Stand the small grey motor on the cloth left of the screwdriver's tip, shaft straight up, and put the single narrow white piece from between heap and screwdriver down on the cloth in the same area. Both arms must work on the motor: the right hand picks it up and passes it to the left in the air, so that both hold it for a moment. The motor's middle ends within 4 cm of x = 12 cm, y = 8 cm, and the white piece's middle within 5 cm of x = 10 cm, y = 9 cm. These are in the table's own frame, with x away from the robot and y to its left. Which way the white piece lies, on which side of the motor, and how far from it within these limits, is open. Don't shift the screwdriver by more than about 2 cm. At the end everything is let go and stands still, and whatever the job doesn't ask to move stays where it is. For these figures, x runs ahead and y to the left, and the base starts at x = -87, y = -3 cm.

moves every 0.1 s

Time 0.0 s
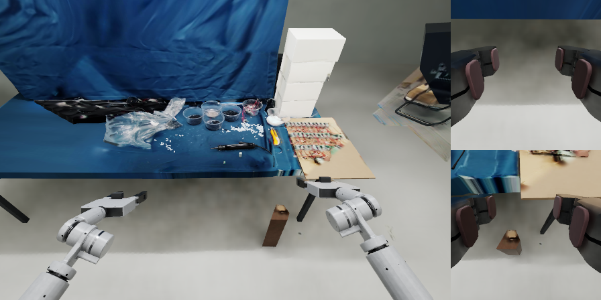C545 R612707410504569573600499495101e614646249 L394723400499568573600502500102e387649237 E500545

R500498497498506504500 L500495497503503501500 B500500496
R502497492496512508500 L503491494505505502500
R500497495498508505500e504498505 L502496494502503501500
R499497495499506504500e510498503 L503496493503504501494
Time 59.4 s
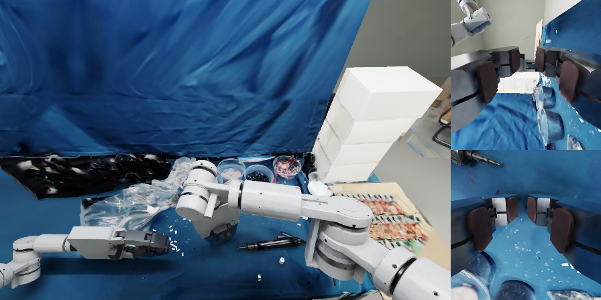C544 R500711343511599504407512466028e563599306 L454677323600501500499600500036e345633253 E500545

R498499500
hold
hold
hold
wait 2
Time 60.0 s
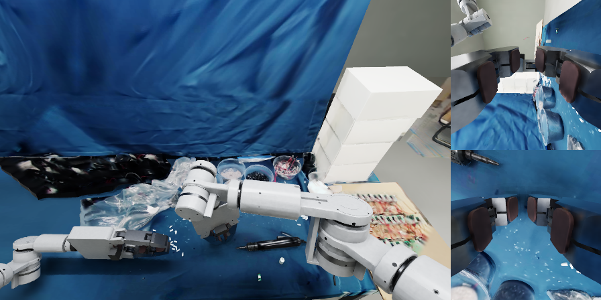C544 R500711343511599504407512466029e563598307 L454677323600501500499600500036e345633253 E500545

R503489499
R506478499
R517472496500502501500
R529470492500506502500
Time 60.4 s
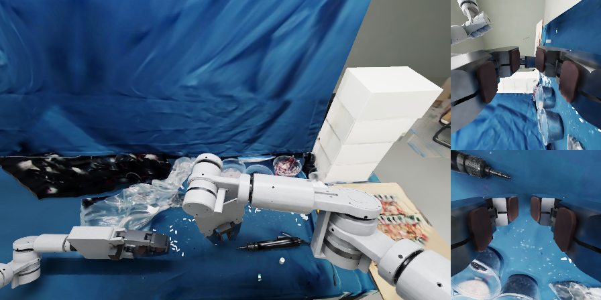C544 R503704340511599504406512467031e568597309 L454677323600501500499600500036e345633253 E500545

R523481494500505502500e529516503
R514492497e516517496
R511497493499502501500
R512496495499502501500
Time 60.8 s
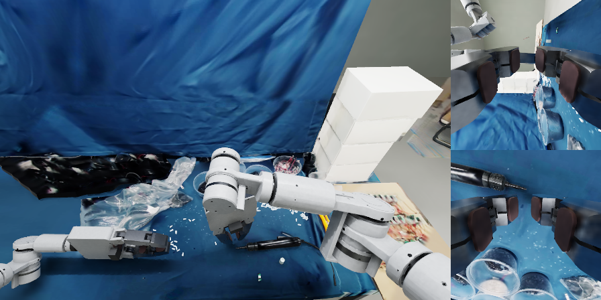C544 R512697338509600503404510473032e578603310 L454677323600501500499600500036e345633253 E500545

R513496496499502501500
R512495496500503501500e513512496
R510496496e509513494
R510498494499502501508
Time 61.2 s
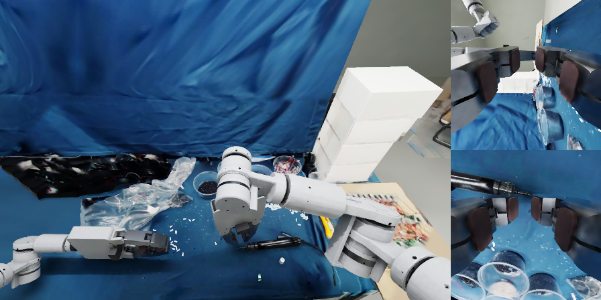C544 R516696336508600503404509475031e582606309 L454677323600501500499600500036e345633253 E500545

R512498495500502501508
R513499496500502501500
R513499495500502501500
R513498495500502501500
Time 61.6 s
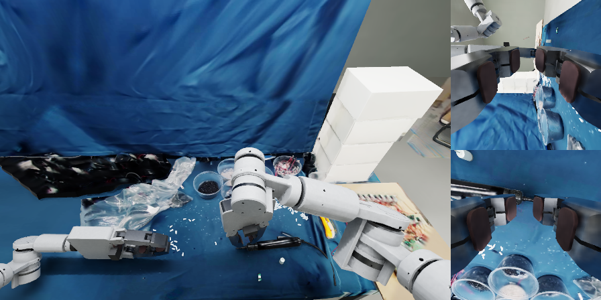C544 R522695334507600502403507478037e588609308 L454677323600501500499600500036e345633253 E500545

R513498495500502501500
R511499497500502501500e508510493
R511500496499502501508e507511492
R511500494499502501508
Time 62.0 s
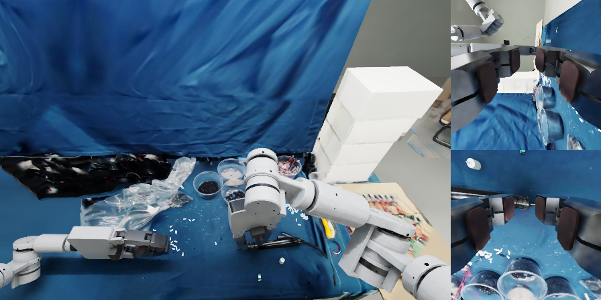C544 R527694332505600502402506481043e593613306 L454677323600501500499600500036e345633253 E500545

R513500495500502501500
R513500495500503501500
R513500495
R513500495500502500500
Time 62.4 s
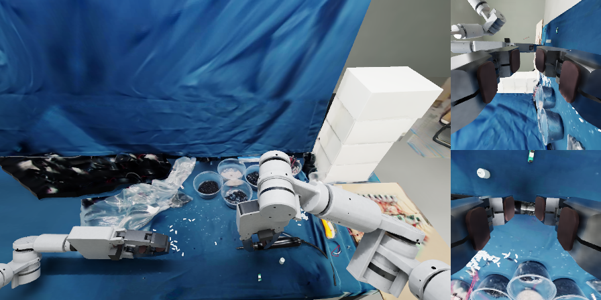C544 R533694330504600501401505485044e599616304 L454677323600501500499600500036e345633253 E500545

R511500496
R511500496500502501508
R513501496500503501509e510512489
R514502495500502501500e508513488
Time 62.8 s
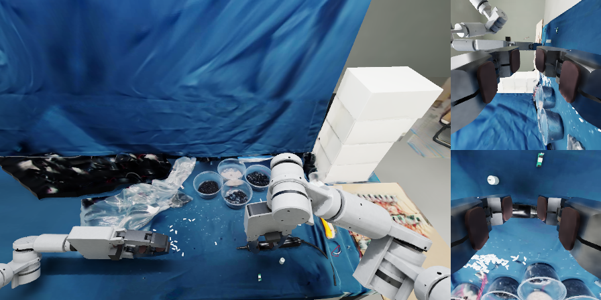C544 R538695328504600501401504488050e603619301 L454677323600501500499600500036e345633253 E500545

R512502494499502501500
R513501495499503501500
R513501495
R511501496500502501500
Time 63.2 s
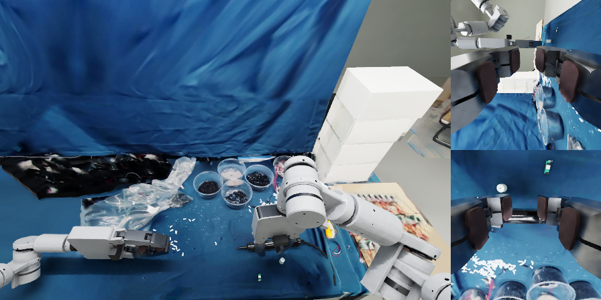C544 R543695326502600501400502491051e607622298 L454677323600501500499600500036e345633253 E500545

R511501496e505511488
R512501496500502500500e503512487
R510502494
R510502496500502501500
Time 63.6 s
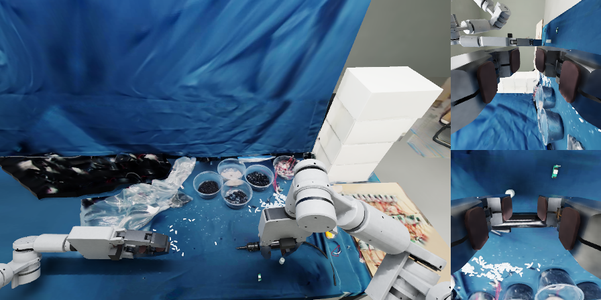C544 R548696324502600500400502494051e610626294 L454677323600501500499600500036e345633253 E500545

R509502497
R508501497500502501500
R508501497e500509489
R508501498e497510488
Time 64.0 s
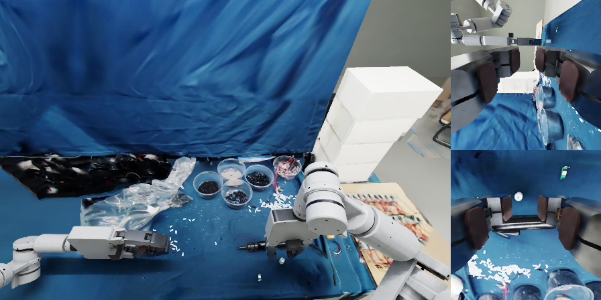C544 R552696324501600501400501496051e613628291 L454677323600501500499600500036e345633253 E500545

R504501496499501500500
R504501497
R504501499
R503500499500501501500e498507492
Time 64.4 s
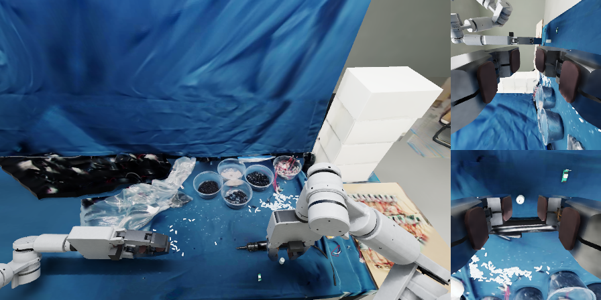C544 R554697322501600500400501497051e613630289 L454677323600501500499600500036e345633253 E500545

R504500499e497508490
R502501497
R503501498
R503501499500501500500
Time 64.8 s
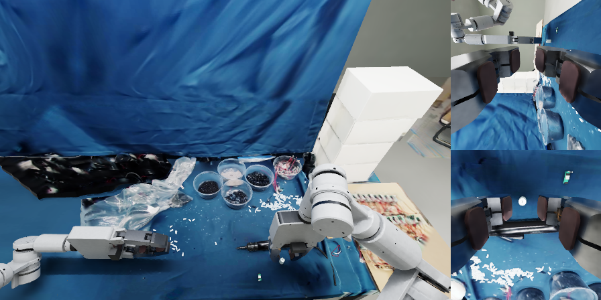C544 R555697321500600500400500498051e612632286 L454677323600501500499600500036e345633253 E500545

R503501500e495506493
R503500499e494507492
R501500497
R501500499
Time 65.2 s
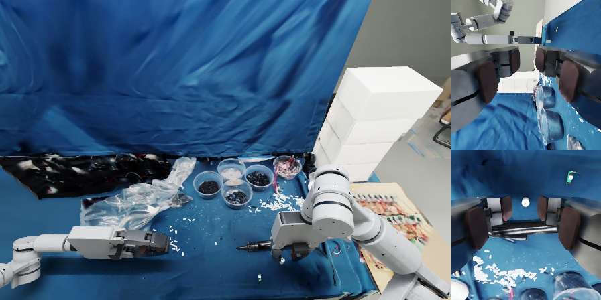C544 R556697321500600500400500499051e611633284 L454677323600501500499600500036e345633253 E500545

R502501500
R502501500500501500500e495505493
R503500499e493506491
R501500498
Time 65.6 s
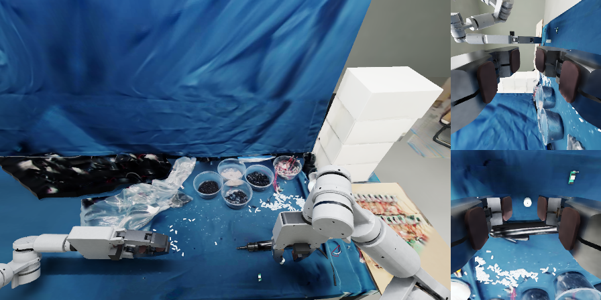C544 R557697321500600500400500500051e610635282 L454677323600501500499600500036e345633253 E500545

R501500499
R502500499
R503501499500501501500
Re494506491
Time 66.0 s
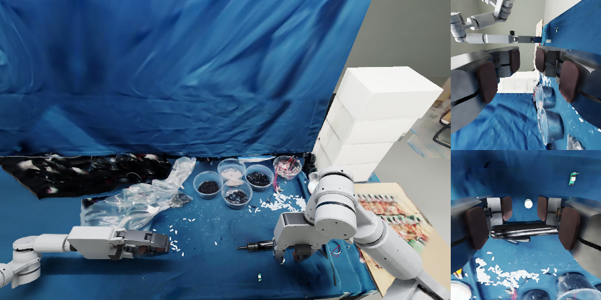C544 R558697320499600500400499500051e610635281 L454677323600501500499600500036e345633253 E500545

Re491505493
R498500499
hold
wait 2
R499505501500500500494
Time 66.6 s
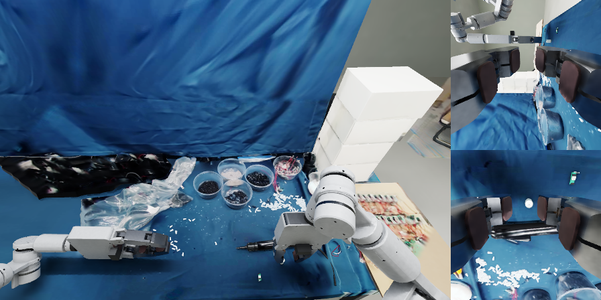C544 R558698321499600500400499500047e609637279 L454677323600501500499600500036e345633253 E500545

R498509502500500500494
R499510502
R499510501e493505492
R499509501e491505491
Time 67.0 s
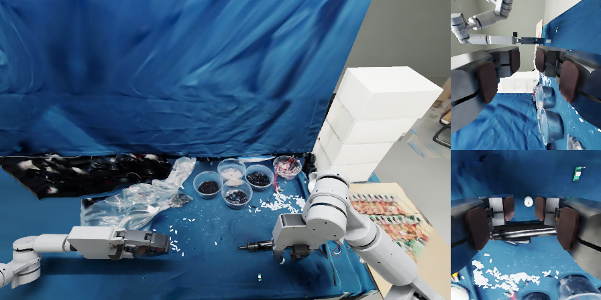C544 R558702322499600500400499500044e608638277 L454677323600501500499600500036e345633253 E500545

R497508500
R499505501
R499505500500500499495
R499506500500500499495e494503494
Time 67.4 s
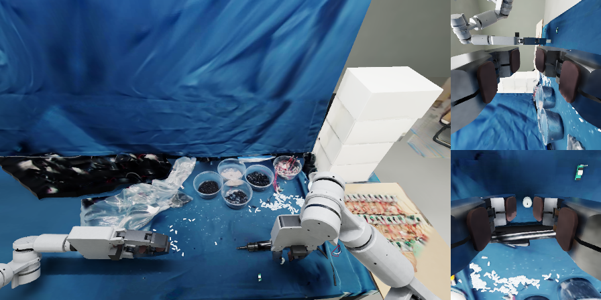C544 R557704322500600500400500500037e607638276 L454677323600501500499600500036e345633253 E500545

R500505500e494504492
R499505499
R500505499
R500504500
